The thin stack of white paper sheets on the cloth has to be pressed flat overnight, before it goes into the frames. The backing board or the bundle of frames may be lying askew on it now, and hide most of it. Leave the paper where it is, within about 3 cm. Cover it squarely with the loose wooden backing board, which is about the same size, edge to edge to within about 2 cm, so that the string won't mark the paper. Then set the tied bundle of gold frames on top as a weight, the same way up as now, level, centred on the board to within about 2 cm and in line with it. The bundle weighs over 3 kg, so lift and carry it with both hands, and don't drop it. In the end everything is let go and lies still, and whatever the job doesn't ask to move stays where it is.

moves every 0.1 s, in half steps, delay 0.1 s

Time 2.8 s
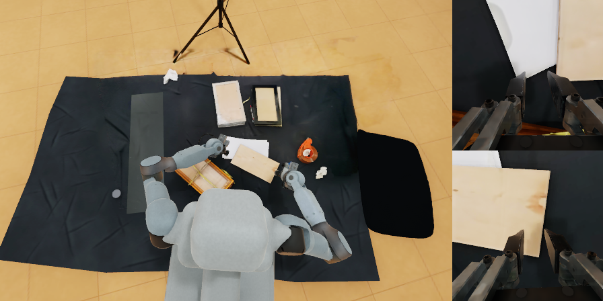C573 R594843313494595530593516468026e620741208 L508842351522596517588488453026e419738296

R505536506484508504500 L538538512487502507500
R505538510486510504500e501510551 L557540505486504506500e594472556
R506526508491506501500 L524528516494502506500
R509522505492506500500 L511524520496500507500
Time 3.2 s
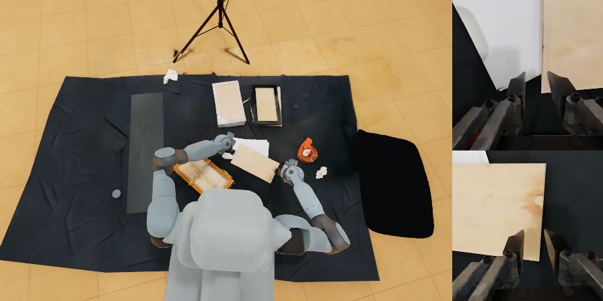C573 R595849314493597521591515461026e621742216 L517849352519598508587487452026e433734305

R503522505491506503500e510496536 L516524509492500504500e558476528
R500520506492506504500e517486541 L525518508494502505500
R511514505494504498500 L510516516498502506500
R504514501494502500500 L510516509495500503500e543480515
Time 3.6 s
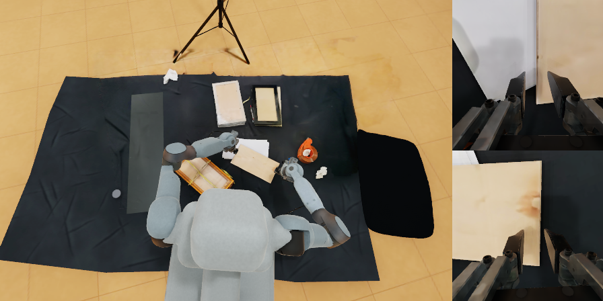C573 R596853315492598516589514456026e623741222 L522853352518598503587486452026e444730309

R499512502e511488526 L506512508e540478514
R501510503497502501500e518478529 L500508513501502504500
R506508500496502499500 L502508507499502504500
R502508501 L509508505
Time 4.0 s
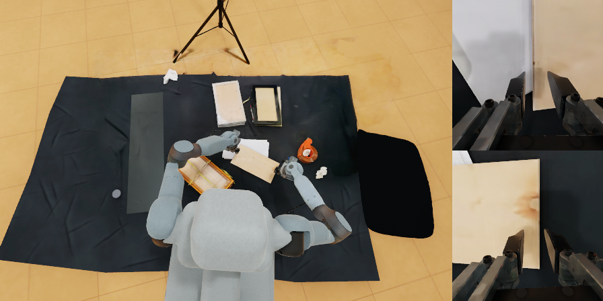C573 R596855315491599514588514455026e624739227 L524855353516599501587486452026e451728311

R501508503497502501500e511486524 L508508507497500501500
R500508500e516478528 L503506505e529484507
R508502500 L493502508
L493502508
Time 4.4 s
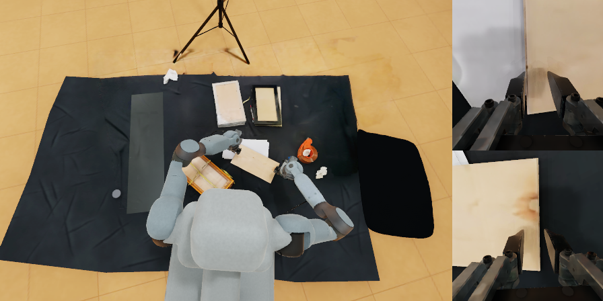C573 R596856316491599513588514454026e626737229 L526856353516599499587486452026e455726312

hold
hold
hold
hold
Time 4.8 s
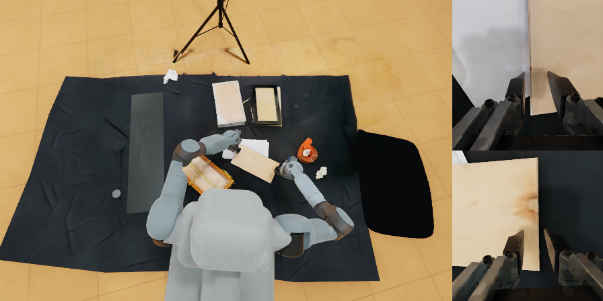C573 R596856316491599513588514454026e626737230 L526856354516599500587486452026e456726312

R502506501 L500506500
R501512503 L501510503
R499516502 L499514502
R497516501e507488523 L497514501
R500514500e510482528 L496516501
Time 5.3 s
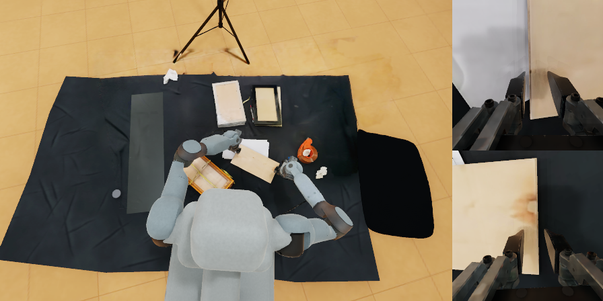C573 R595858316490599513587515453026e626737231 L526858354516599500587486452026e458727311

R507510498 L498512499e519496500
R501510498 L498510499e516494501
R500508500 L494506505
R497506501e507488519 L496504505
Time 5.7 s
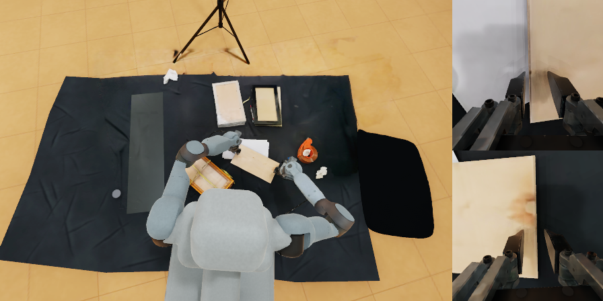C573 R596860316491599513587514454026e627735234 L526860354516599499587486452026e460727311

R497504501e508484521 L499504504
R504504499 L500504500
R503504499 L498504499
L498504499
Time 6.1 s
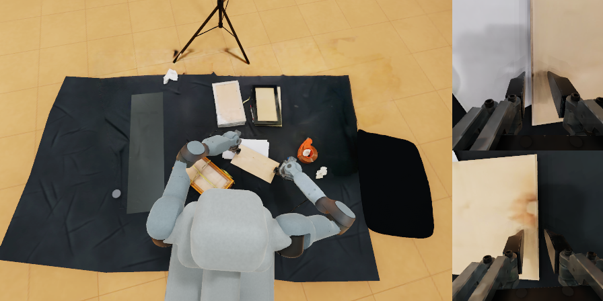C573 R596861316491599513588514454026e628733236 L526861354516599500587486452026e461727310

R500504500
R500504500e505488518 L498504499
R498504499e506486521 L498504499
hold
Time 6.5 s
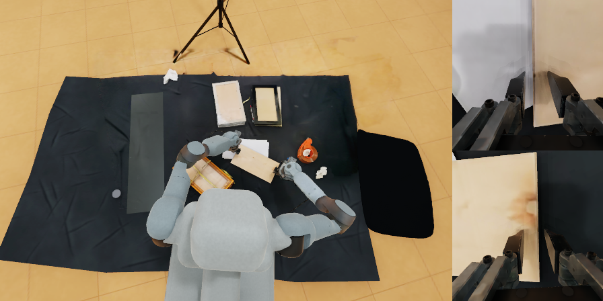C573 R596861316490599513587515454026e628733237 L526861354516599500587486452026e461728310

R502502501 L501502498
R500504500 L501504498
R500500500 L500500500
R500500500
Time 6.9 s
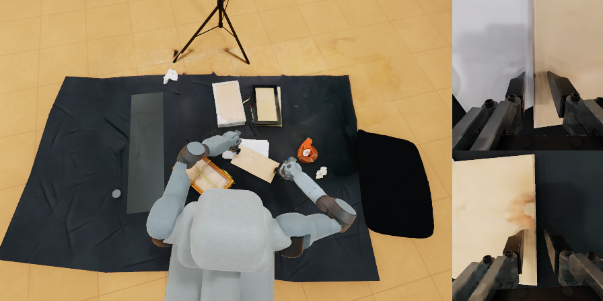C573 R596862316491599513588514454026e629732239 L526861354516599500587486452026e461728310

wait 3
R500502500
hold
R500504500
R498504499e503492511
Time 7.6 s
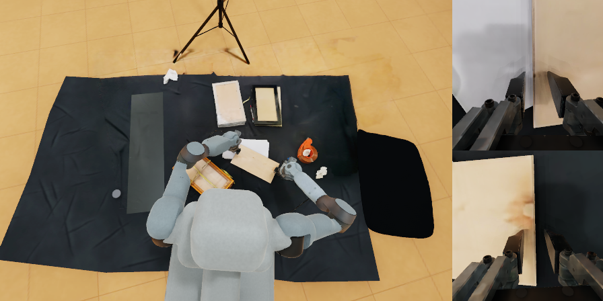C573 R597862316491599513587514454026e629731239 L526861354516599500587486452026e461729310

R498504499e504490514
R500500500
hold
hold
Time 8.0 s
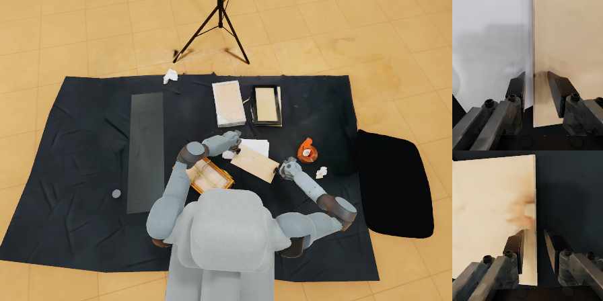C573 R596862316491599513588514454026e629731240 L526861354516599500587486452026e461729310

hold
R495500503 L505500497
R491500503 L510500495
R486500506 L513500493
R481502507 L518500491
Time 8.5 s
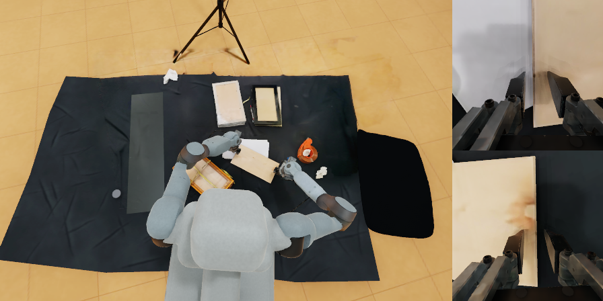C573 R596862316491599513588514454026e629731241 L526861354515599500587487452026e461729309

R479502508 L518500489
R479500508e497498516 L521500488
R483500507e499494516 L521500488
R482500509 L521500488
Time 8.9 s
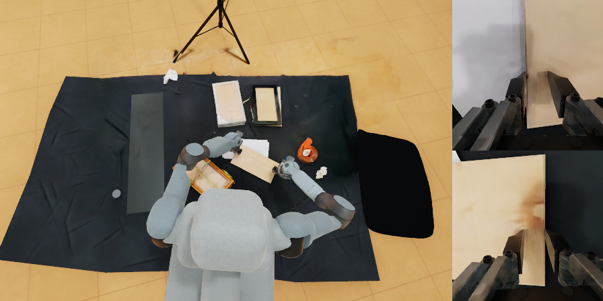C573 R594862317492599512588513453026e628731242 L528861354515599501587487452025e461731308

R483498507 L519498487
R481496507 L519498487
R481488507 L519490487
R481478507 L519484487
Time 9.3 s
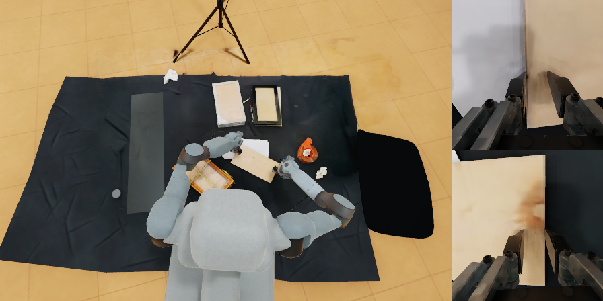C573 R594862317493599512588512453026e629730243 L528861353514599501587488452025e460731308

R481468509 L518472491
R480462511e513476504 L517464493
R480474511e509482505 L519474493
R484488510 L521488492
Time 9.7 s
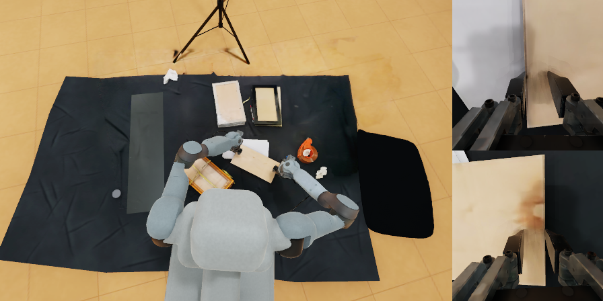C573 R594857318493599512588512453026e631727243 L528857353514599501587488452026e458728310

R481496507 L519494491
R481496507 L519496491
R481496507 L519496491
R481496507 L519494491
R483496507 L519494491
R483496507 L519494491
R480496523501494504500 L511494497497496495500
R475498540501490504500 L501496503497490495500
R470498564503484503500 L490496512499484496500
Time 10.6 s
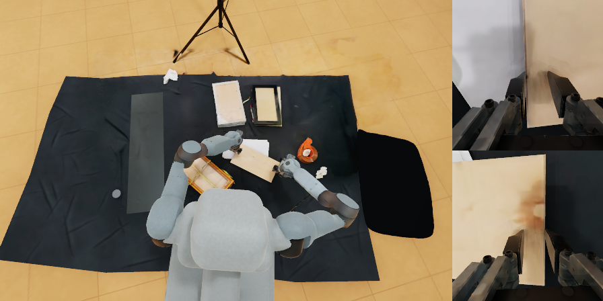C573 R593857321491599511589513456026e630728246 L525857354514599501589488455026e456728311

R469498574503480503500 L486496512499482496500
R477496556501488503500 L499496504497488495500
R477498556501490503500 L501494504497488495500e494490506
R472500565501484503500e474498565 L495494509497482495500e492490506
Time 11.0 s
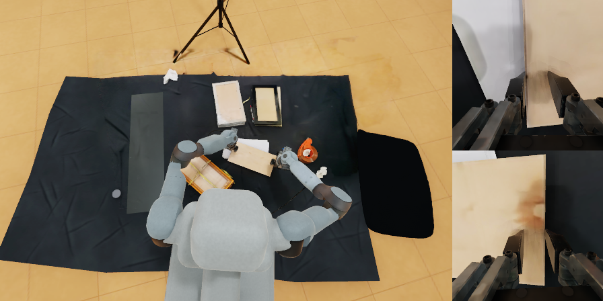C573 R591857331491599510593512466026e625730255 L520857357514599502593488465026e452728311

R462498568503484505500e474492570 L486494517499486497500
R469496568501482503500 L492496512499486496500
R468498570499480502500 L494494513500482494500
R465498567501484503500 L492496512499482496500
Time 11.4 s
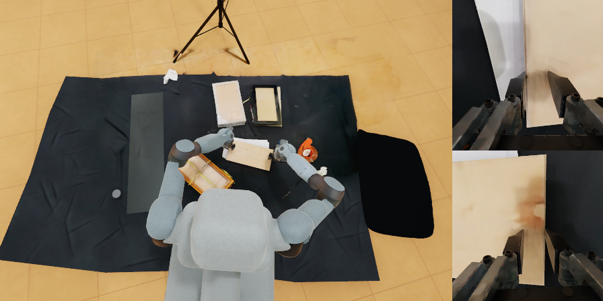C573 R587857342489599509597513477026e620729265 L514857361513599504596489475026e450727311

R470498562501486503500 L499494510497484495500
R472500558499484502500e456460587 L503494511498484493500
R472496550501486503500 L505494512500488494500
R478494537502490501500 L513494506500492494500
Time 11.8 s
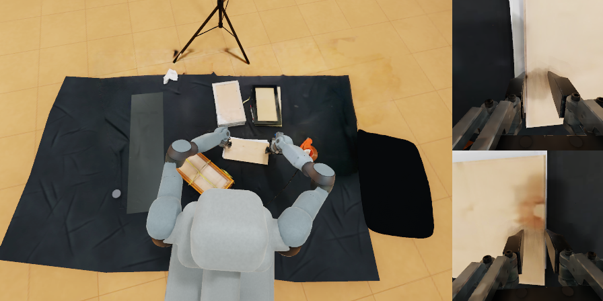C573 R582857356487599509598513489026e612726280 L508857365512599506599489487026e447728311

R485510514 L521504498499496496500
R481518507 L520514498e523502499
R485520500e478494523 L522516496e525502499
R484518499e480490525 L521510498
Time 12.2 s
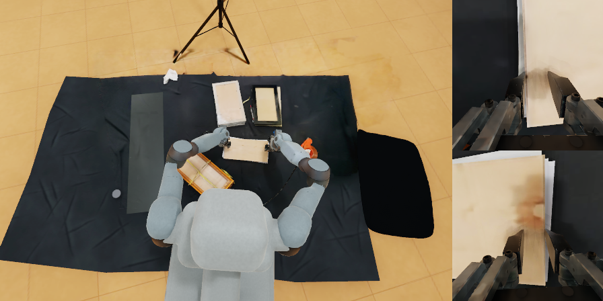C573 R582859357488599509599513490026e608725284 L508860365512599506599489489026e448728310

R487508502 L519504500
R491504501 L516502496
R497504501 L509500499
R502504501e491488514 L503500499
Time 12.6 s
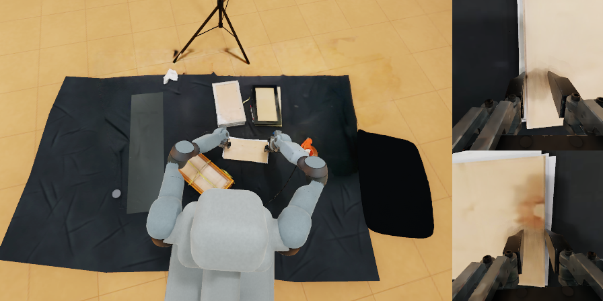C573 R583861357487599509599514490026e606723287 L508861365513599506599488489026e449729310

R507504498e493484515 L496498501
R515500498 L491498501
R521490498 L489486503
R521480498 L486476504
